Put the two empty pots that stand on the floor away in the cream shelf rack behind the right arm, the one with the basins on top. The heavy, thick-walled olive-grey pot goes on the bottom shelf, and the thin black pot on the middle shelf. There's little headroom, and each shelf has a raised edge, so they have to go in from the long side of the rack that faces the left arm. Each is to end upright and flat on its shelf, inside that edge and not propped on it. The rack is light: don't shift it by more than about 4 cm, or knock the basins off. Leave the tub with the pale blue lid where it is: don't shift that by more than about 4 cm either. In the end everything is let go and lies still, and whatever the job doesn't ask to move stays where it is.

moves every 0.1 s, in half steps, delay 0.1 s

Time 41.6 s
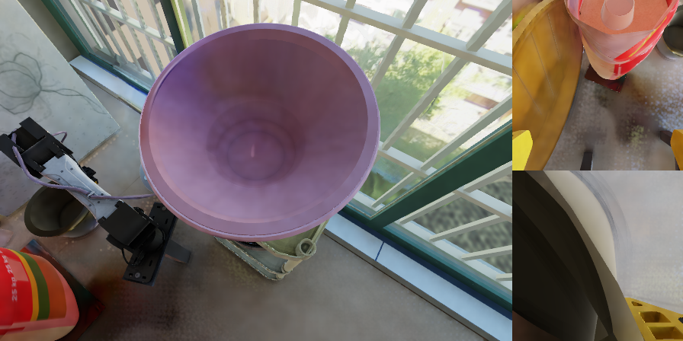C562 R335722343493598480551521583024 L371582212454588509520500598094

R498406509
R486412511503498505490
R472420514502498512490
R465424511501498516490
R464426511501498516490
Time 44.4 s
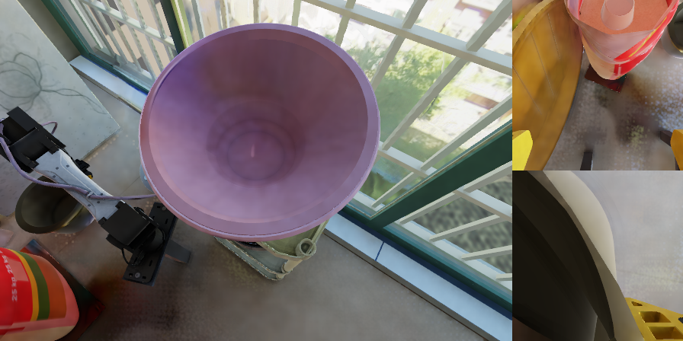C562 R338710343495598480548520585024 L371582212454588509520500598094

R571458478497468496490
R567454477500466498490
R573456469499464496490
R586462460499462494490
R571478467498470492490
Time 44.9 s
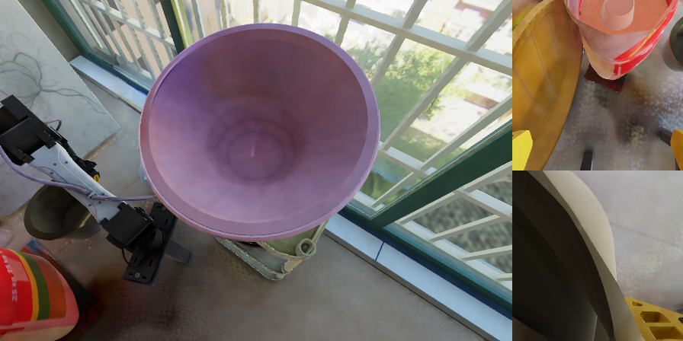C562 R351702338501597476531523592024 L371582212454588509520500598094

R572484461498470490490
R576486452498470490490
R589482437498468488490
R575488448498472488490
R573494445498472488490
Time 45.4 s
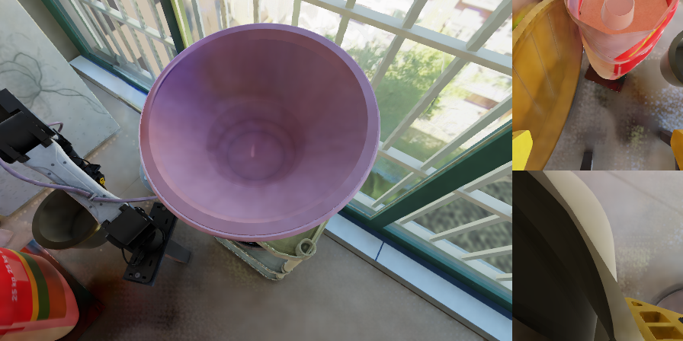C562 R362697331505597475515524596024 L371582212454588509520500598094

R575498436499472486490
R586496420499468484490
R577502426498472482490
R572506422498472482490
R572510420500472482490
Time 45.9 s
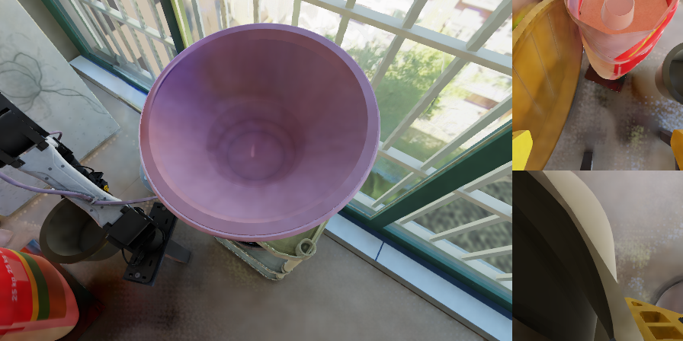C562 R371694321510597476501524597024 L371582212454588509520500598094

R580508411502470481490
R577510424500476480490
R574514422500476480490
R569516419502478479490
R571514406502476479490
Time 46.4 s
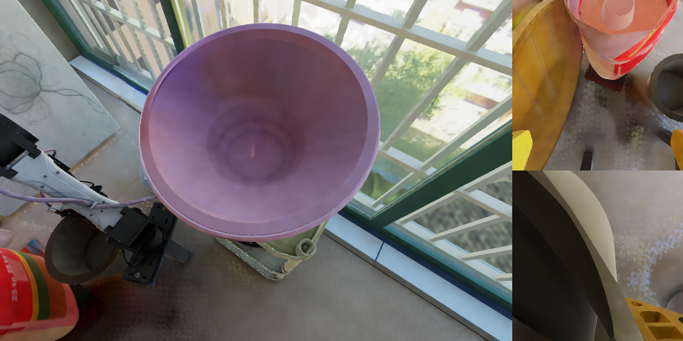C562 R376694309514597479487523596024 L371582212454588509520500598094

R572512420500482478490
R572516422500486478490
R568518419502488479490
R567520407502486481490
R568516423502490479490
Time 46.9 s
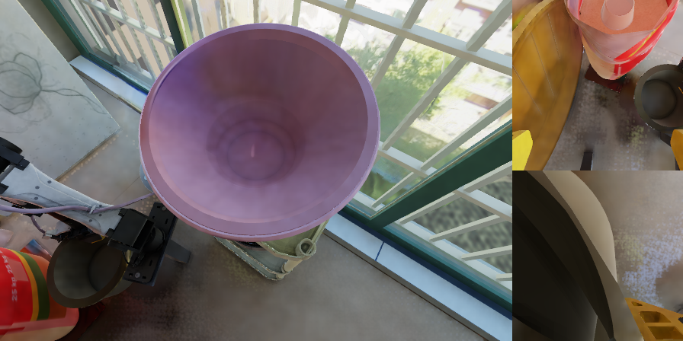C562 R378695294518597482473522594024 L371582212454588509520500598094

R577520427502490477490
R577522427502486479490
R581526417502482479490
R581522437502488477490
R595526442502486477490
